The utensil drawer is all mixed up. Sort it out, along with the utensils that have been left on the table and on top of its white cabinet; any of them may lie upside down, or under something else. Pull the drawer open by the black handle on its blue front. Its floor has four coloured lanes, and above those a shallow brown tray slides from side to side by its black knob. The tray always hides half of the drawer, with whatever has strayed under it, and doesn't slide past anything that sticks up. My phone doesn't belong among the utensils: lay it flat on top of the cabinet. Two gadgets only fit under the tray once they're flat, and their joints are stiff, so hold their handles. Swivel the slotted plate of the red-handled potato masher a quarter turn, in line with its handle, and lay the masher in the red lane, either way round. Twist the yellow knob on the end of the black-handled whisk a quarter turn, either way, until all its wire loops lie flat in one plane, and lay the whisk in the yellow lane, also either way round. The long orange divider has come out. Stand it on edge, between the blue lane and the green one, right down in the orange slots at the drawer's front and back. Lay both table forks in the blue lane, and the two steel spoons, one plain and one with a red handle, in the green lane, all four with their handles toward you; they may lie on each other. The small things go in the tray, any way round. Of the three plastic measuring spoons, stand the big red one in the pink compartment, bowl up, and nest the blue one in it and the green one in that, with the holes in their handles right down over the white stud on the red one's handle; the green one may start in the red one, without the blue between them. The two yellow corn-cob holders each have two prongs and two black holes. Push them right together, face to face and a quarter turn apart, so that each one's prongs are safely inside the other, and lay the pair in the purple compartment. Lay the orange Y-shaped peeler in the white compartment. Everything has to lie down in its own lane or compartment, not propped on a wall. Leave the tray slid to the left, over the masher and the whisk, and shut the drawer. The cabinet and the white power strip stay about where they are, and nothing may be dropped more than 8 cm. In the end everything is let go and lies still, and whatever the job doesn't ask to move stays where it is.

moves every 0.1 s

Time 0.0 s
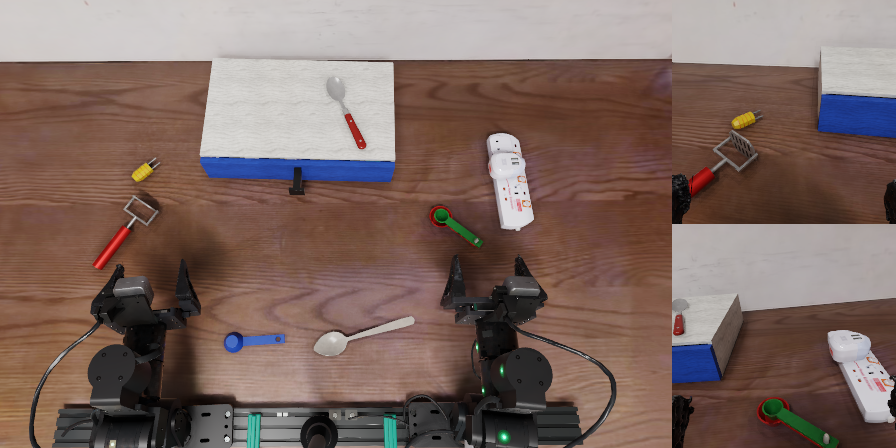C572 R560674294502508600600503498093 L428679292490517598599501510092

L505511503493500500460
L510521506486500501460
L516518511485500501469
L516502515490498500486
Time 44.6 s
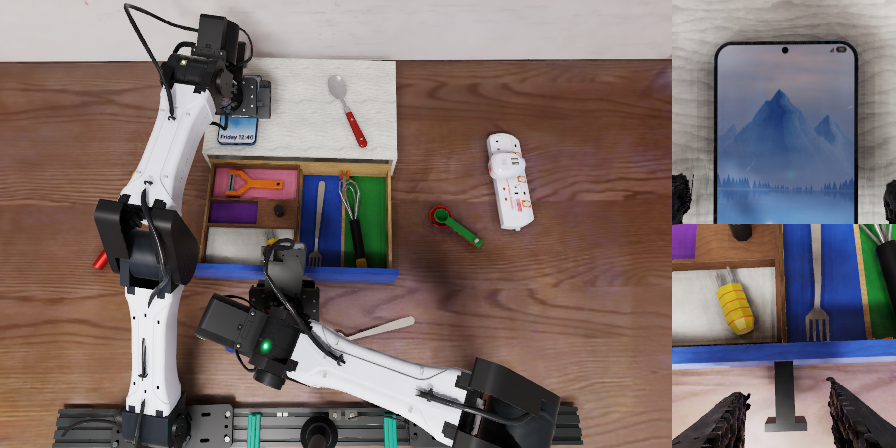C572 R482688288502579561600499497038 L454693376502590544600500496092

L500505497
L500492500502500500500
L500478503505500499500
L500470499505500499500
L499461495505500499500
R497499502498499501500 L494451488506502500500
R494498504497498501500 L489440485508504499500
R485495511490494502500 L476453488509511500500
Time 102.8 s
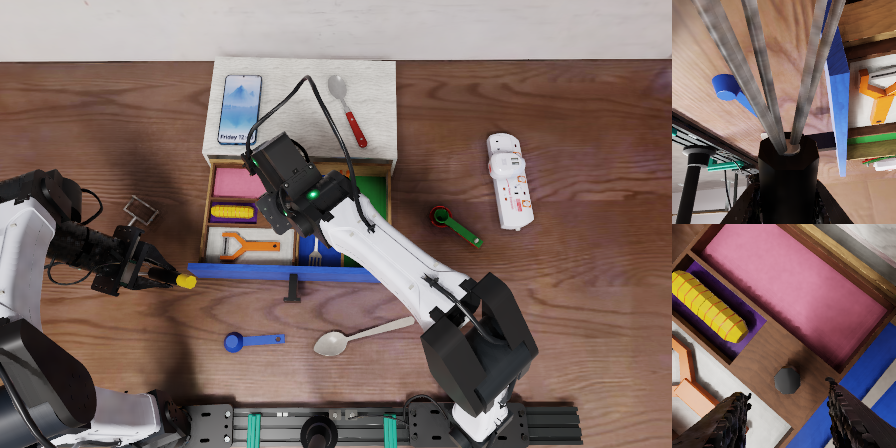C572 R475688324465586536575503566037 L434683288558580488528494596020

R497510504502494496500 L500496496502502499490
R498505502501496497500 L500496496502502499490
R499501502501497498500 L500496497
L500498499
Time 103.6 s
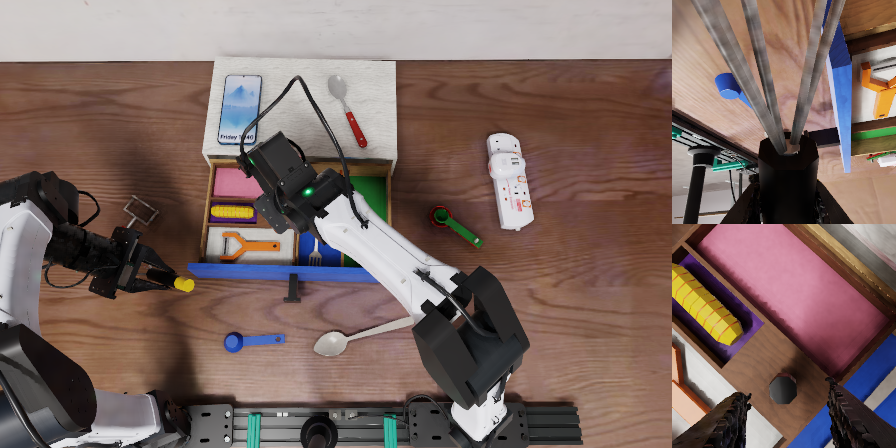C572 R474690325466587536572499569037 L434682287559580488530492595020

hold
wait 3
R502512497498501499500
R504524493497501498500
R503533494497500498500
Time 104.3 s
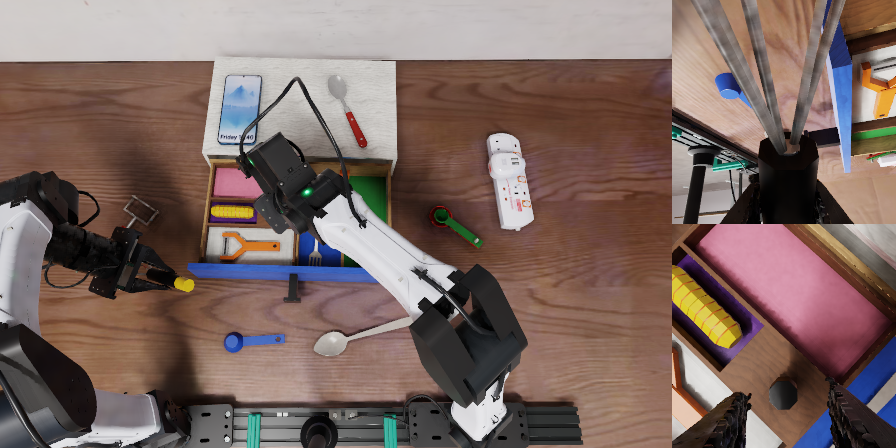C572 R474691325466587536572499569037 L434682287559580488530492595020

R504539492497500498500
R504537494497501498500
R503530495498501499500
R503521496
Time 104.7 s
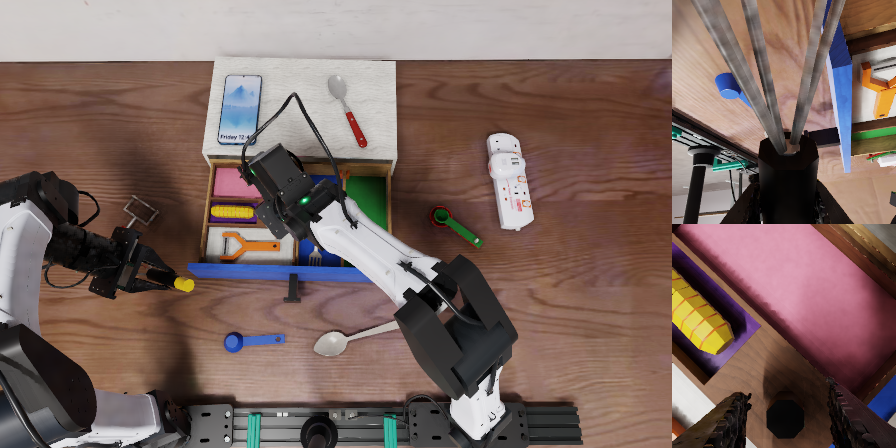C572 R473699326465586537572499570037 L434682287559580488530492595020

R504516495499501499500
R505514494
R506513494
R506513493497501499500
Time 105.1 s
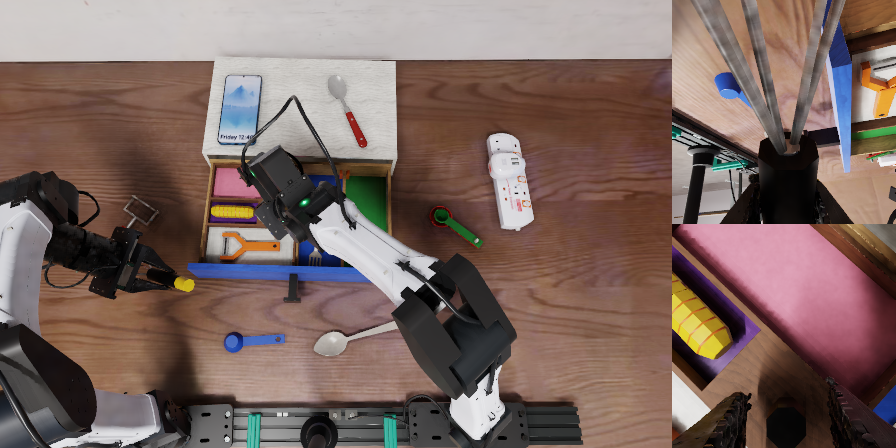C572 R472700326465586538572499570037 L434682287559580488530492595020

R506512494
R506512494
R505509495
R503505497
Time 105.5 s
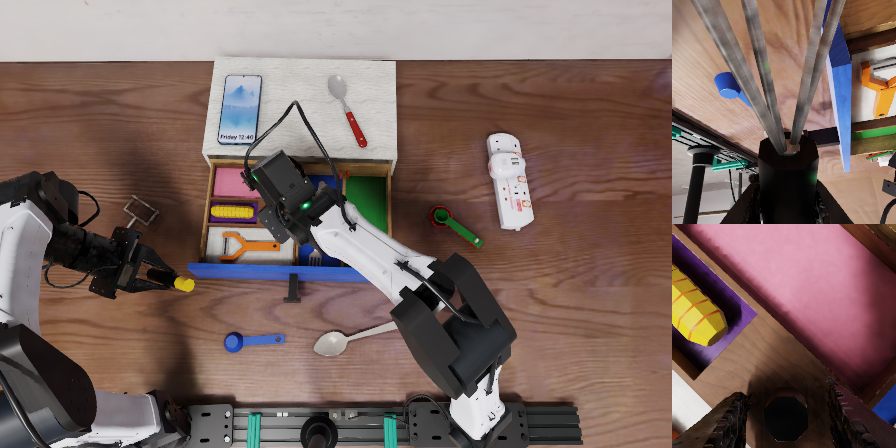C572 R474703325466587536572499569037 L434682287559580488530492595020

R501502499
hold
hold
hold
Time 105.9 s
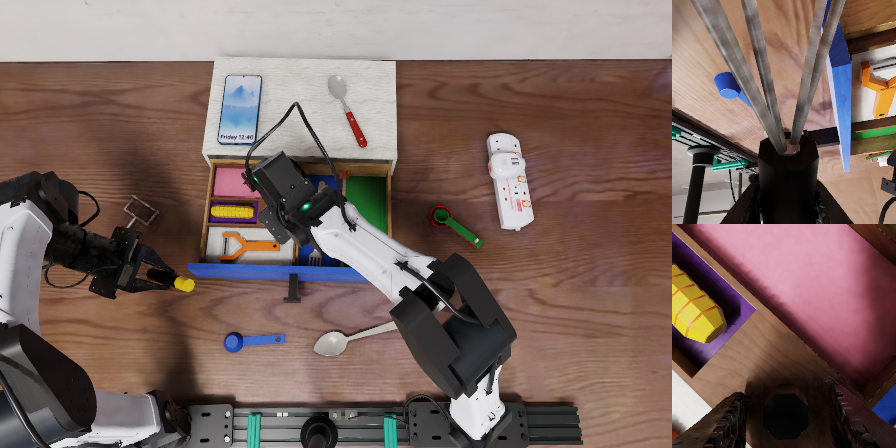C572 R474703325466587536572500569037 L434682287559580488530492595020

R501499501501500500463
R501500501500500500463
R501500500500500500482
R501500500500500500482
R501500500500500500482
R502500500
R504500500
R511501499500501499490
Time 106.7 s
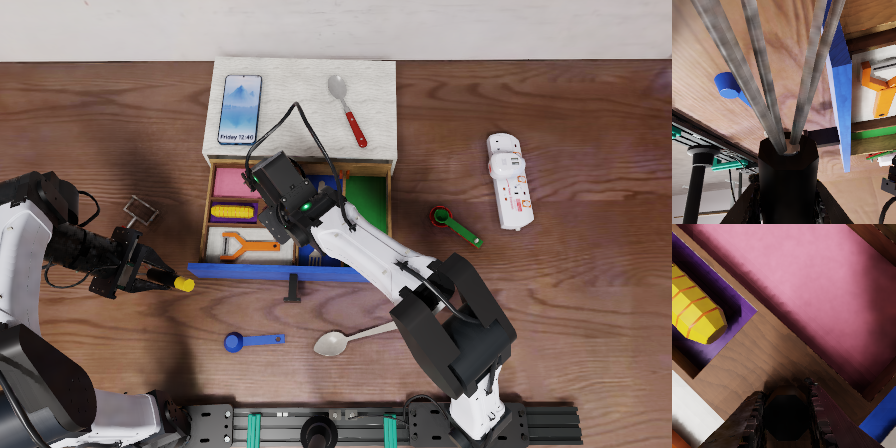C572 R474703325466587536572500569019 L434682287559580488530492595020

R518501498499502499490
R533501497499503498490
R546501497498503498490
R556501498498503498490
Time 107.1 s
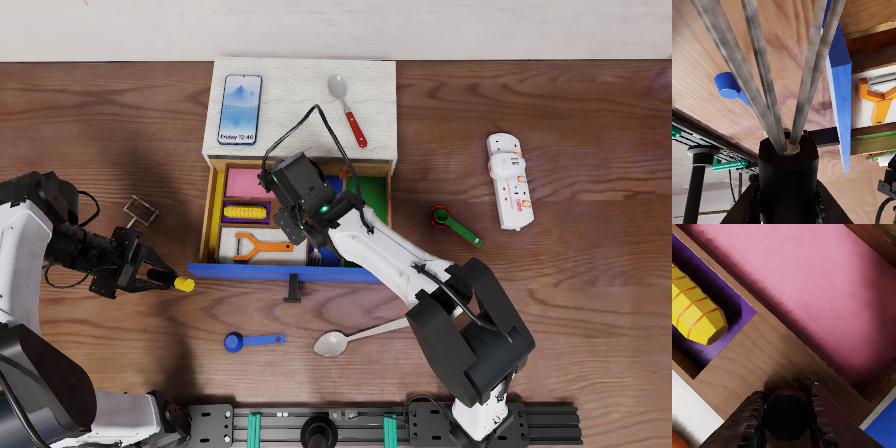C572 R482703324465586537573500569019 L434682287559580488530492595020

R561501499498504498490
R564501499499504498490
R565500499499504499490
R561500499499503499490
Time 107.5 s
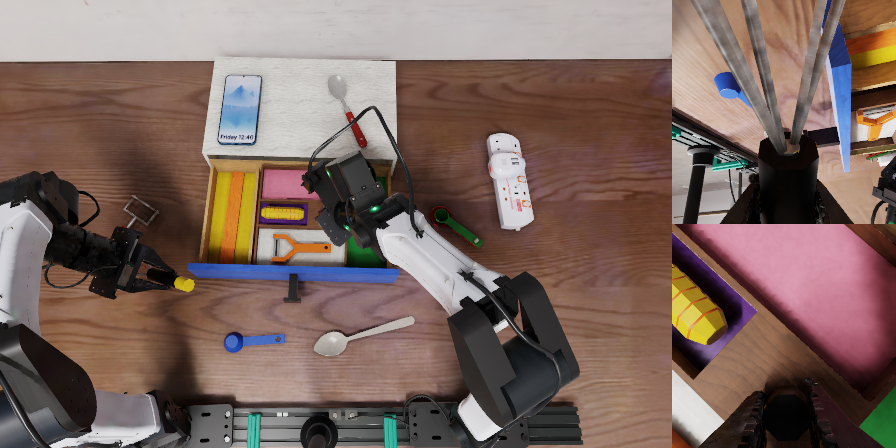C572 R498703324465586536573500569019 L434682287559580488530492595020

R556500499499502499490
R546500499
R539500499500500499490
R529500498
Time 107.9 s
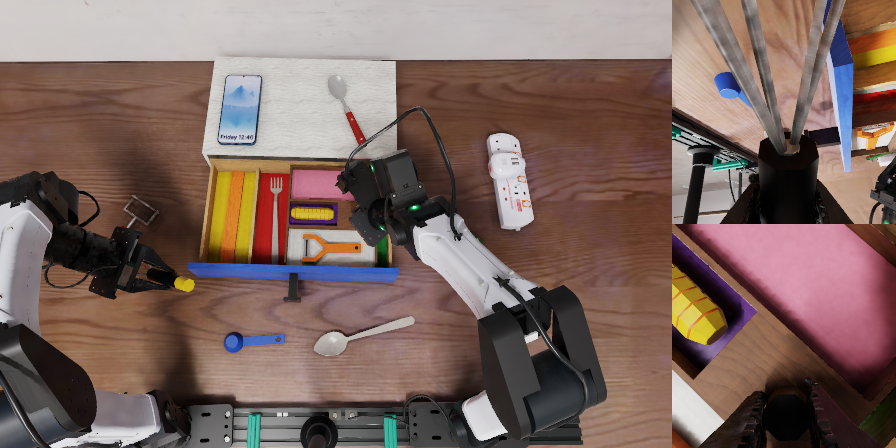C572 R513703324465586536573500569019 L434682287559580488530492595020

R524500498500499499490
R517500498
R513500498
R510500498
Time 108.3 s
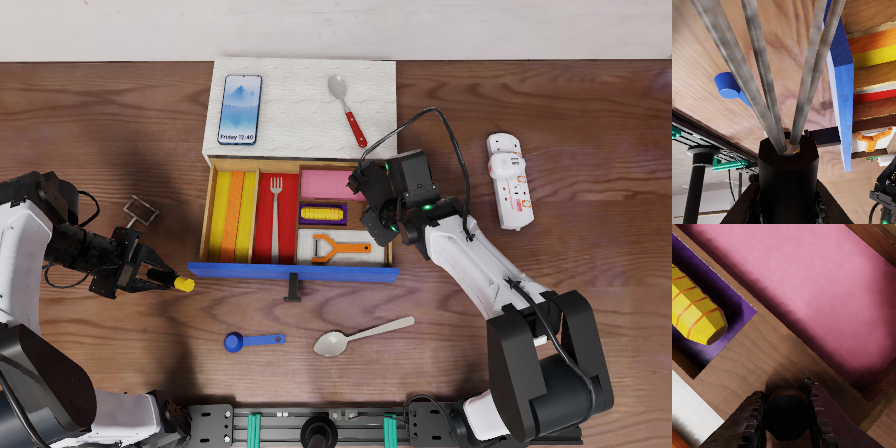C572 R516703324465586537573500569019 L434682287559580488530492595020

R508500498
R508500498
R508500498
R507500498
R506500498
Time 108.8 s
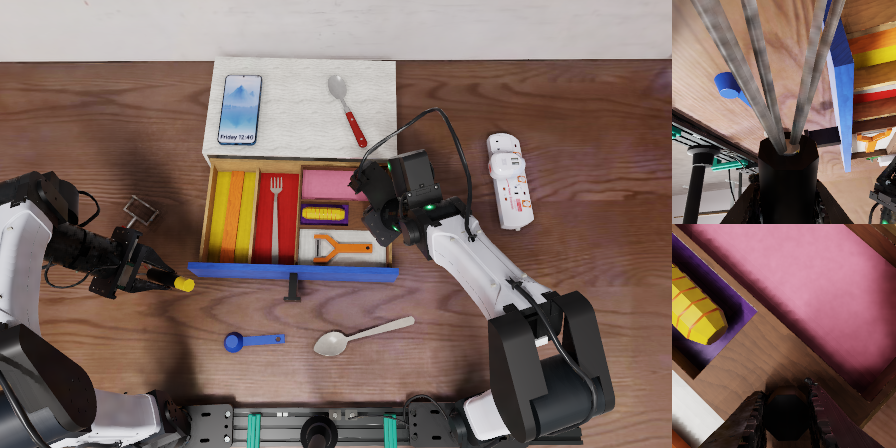C572 R517703324465586537573500569019 L434682287559580488530492595020

R505500499
R505500499
R503498499500499499520 L485492489503498516490
R502496499501499499520 L471484478507496531490
R500487503503499500516 L455479471509494546490
R495479505506499501500 L444481469509492554490
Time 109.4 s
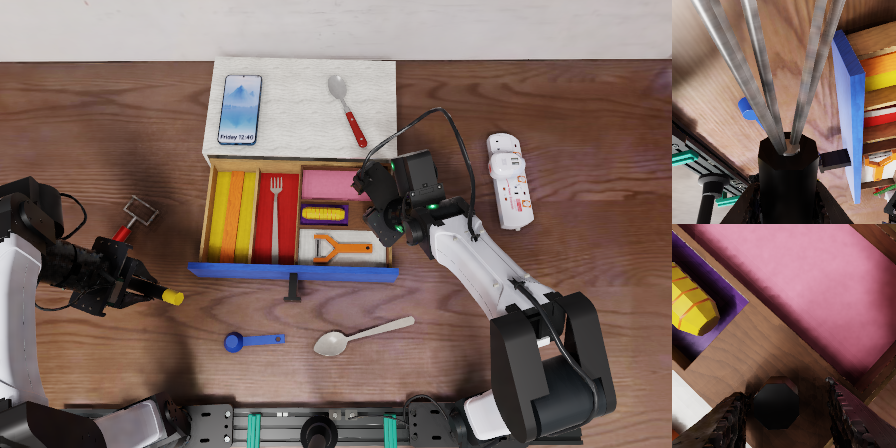C572 R519703323466587536573500569037 L427676281535594498529491595020

R493471508507499502500 L437488469505489556490
R492463513508499503500 L433489469504488557490
R490461511505500502500 L439489476504489552490
R487458512504501501500 L445489482504490546490
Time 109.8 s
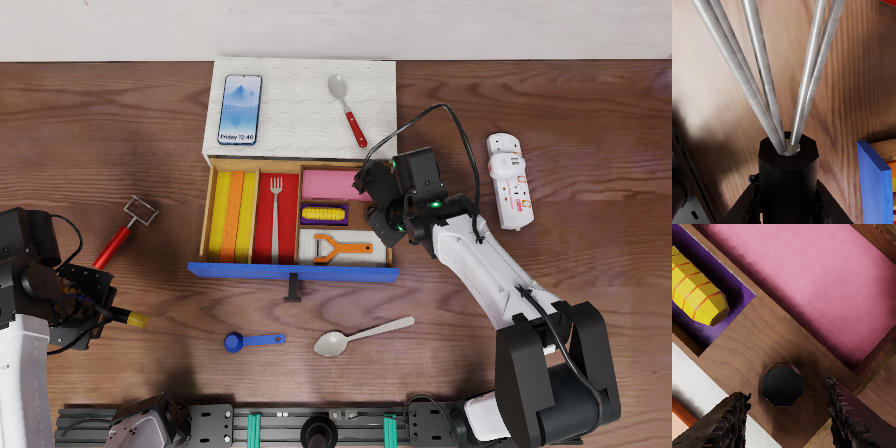C572 R519699322467588534573500569037 L412674273485599508522496597020

R475459512502506501500 L458492491501492534490
R465464510500510500500 L468495495499494525490
R443473511499517501500 L479495499499497517490
R430484513498524501500 L486495499500498512490
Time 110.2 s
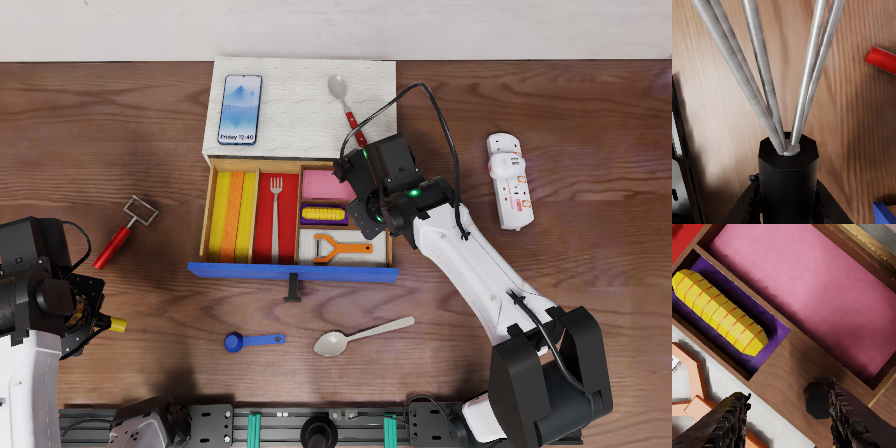C572 R509692322473590533577500563037 L405674271466594506518500598020

R420495513498530500500 L490494500501499509490
R417499511499535500500 L491495501501500507490
R416497512503538502500 L492494502501500507490
R417495513506539503500 L493494502501500507490
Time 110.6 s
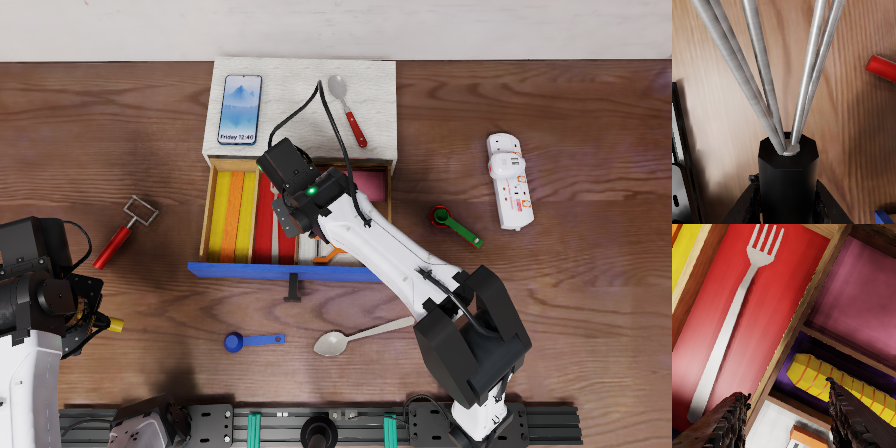C572 R482695322486593533591499542037 L403673271463593506517501598020

R422494512509537505500 L494495501501500506490
R425494511511535506500 L496496500501500504490
R435494508512531506500 L498498500
R441493506513527507500
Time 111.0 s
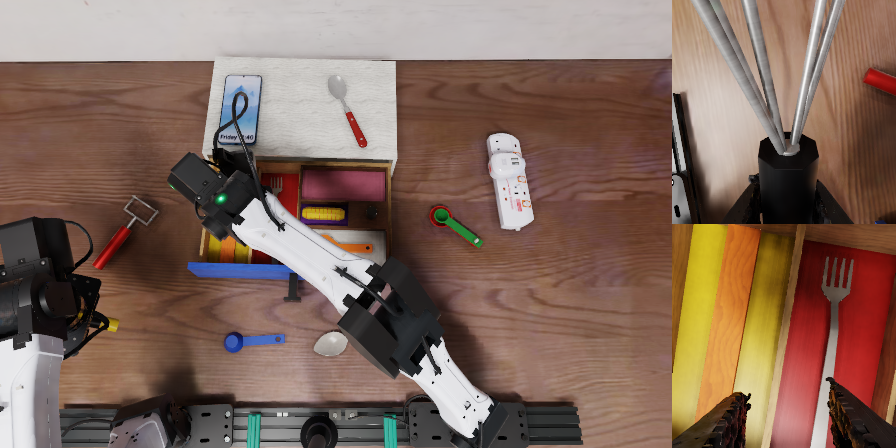C572 R460696323497591541599496515037 L402672271458591506517501598020

R456491503512522506500
R467489501510518506500
R478488500508513505500
R484489500507509504500
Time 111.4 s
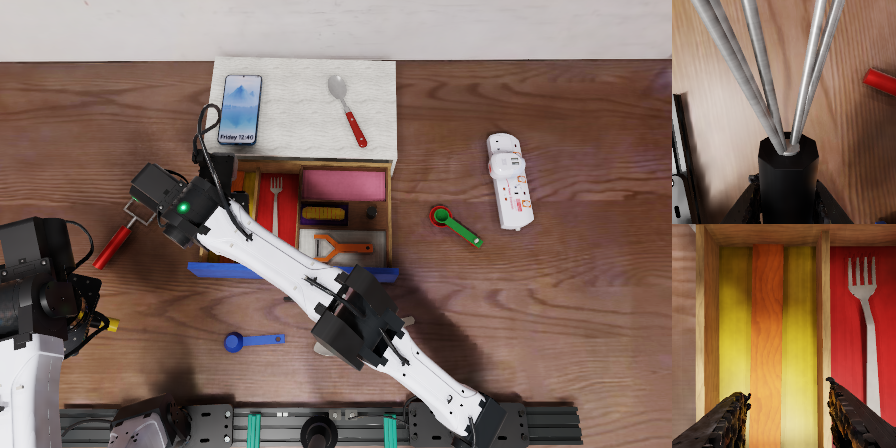C572 R453695323503589546600497500037 L402672271458591506517501598020

R488492499505505503500
R488494498505503503500
R487496497504502502500
R487497497504502502500
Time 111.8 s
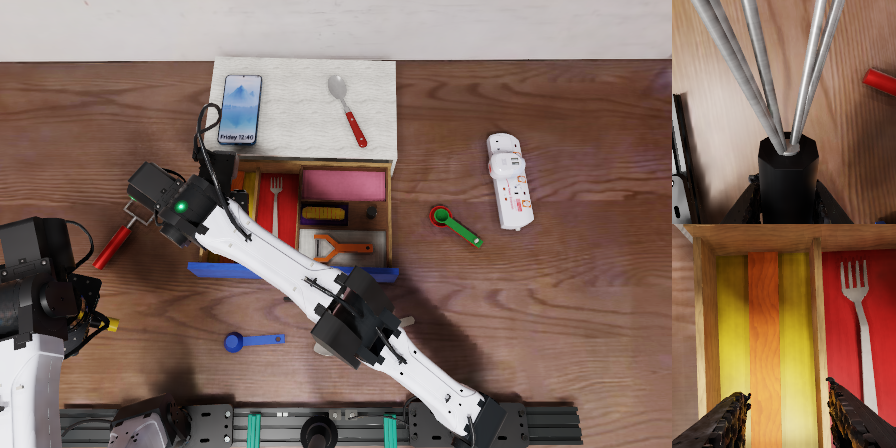C572 R454694324504588547600497497037 L402672271458591506517501598020

R486497497504501503500
R487498496504501503500
R489498497503500502500
R495499498
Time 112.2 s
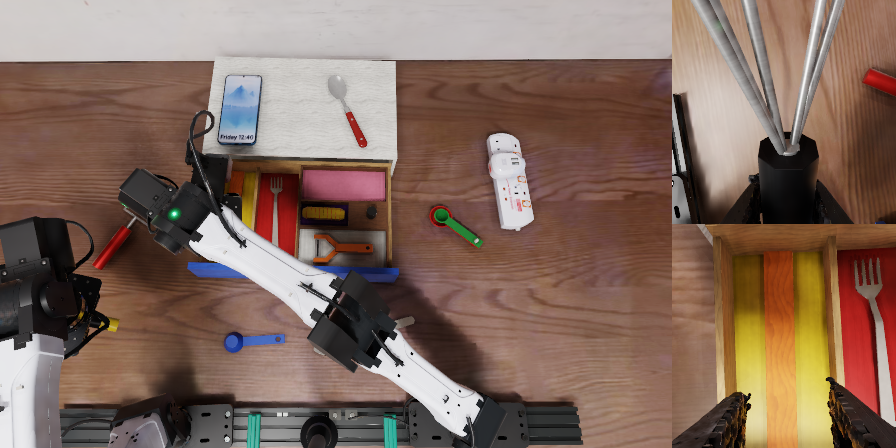C572 R450693323503587549600499496038 L402672271458591506517501598020

R498499501
hold
hold
hold
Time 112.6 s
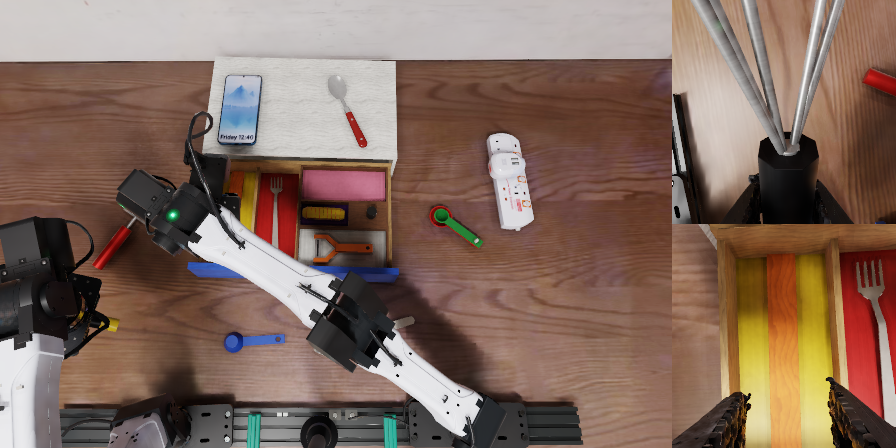C572 R450693323503587550600499496038 L402672271458591506517501598020

hold
hold
R505515497498500498500
R510529494496501495500
R509539494496501495500
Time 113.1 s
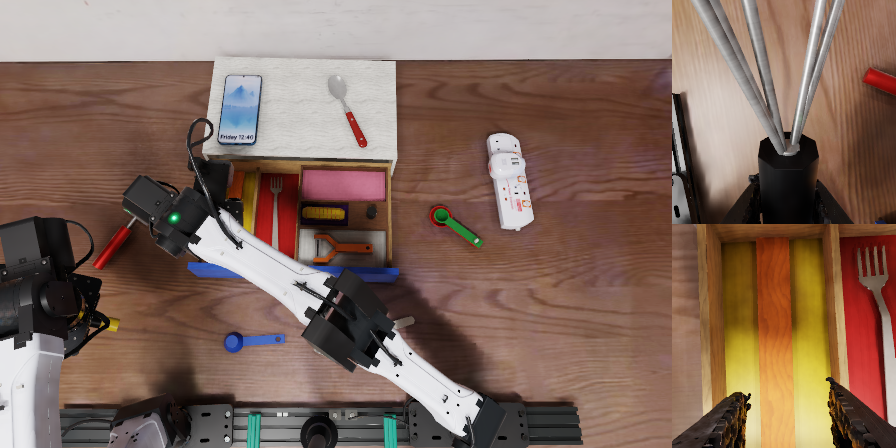C572 R451698322505587548600496496038 L402672271459591506517501598020

R502534498
R499530500500500501500
R499530500500500501500
R502526498500500500500
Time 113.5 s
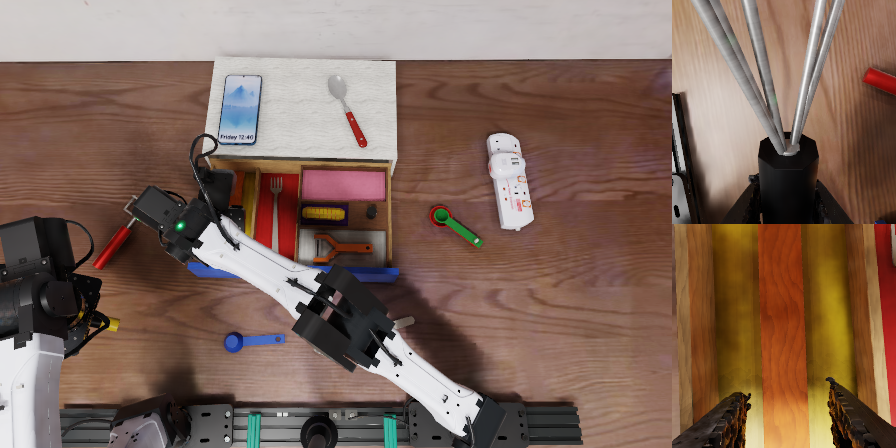C572 R449709323504587550600498495038 L402672271459591506517501598020

R502520498
R503516497499500500500
R502513498
R503512497
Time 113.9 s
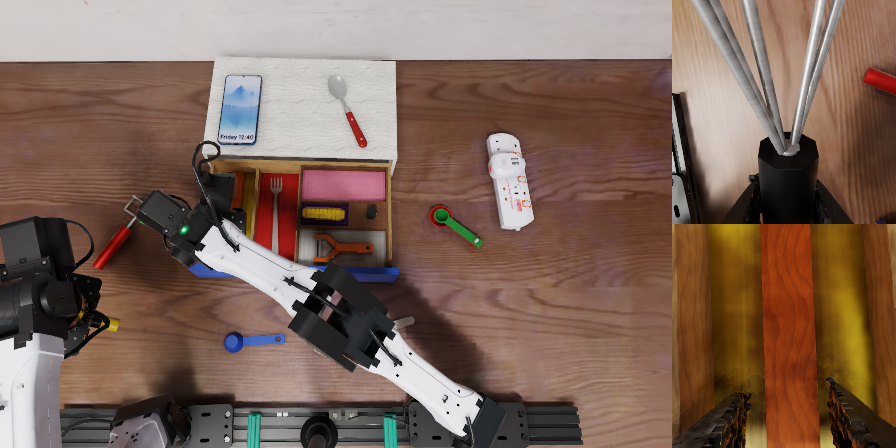C572 R449713324503586550600500495038 L402672271459591506517501598020

R503509497
R503508497
R503508497
R503508497
R503508497
R503508497
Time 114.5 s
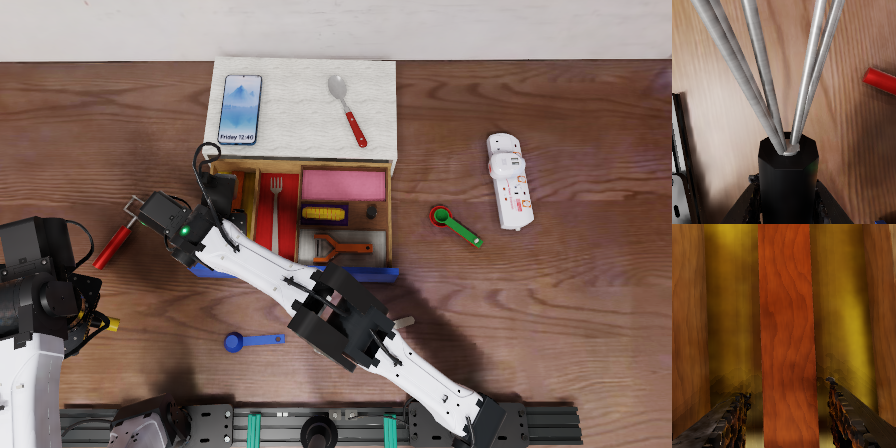C572 R449714324503586550600499495038 L402672271459591506517501598020

R502505498
R501503498
R501503498
R501503498500500500462
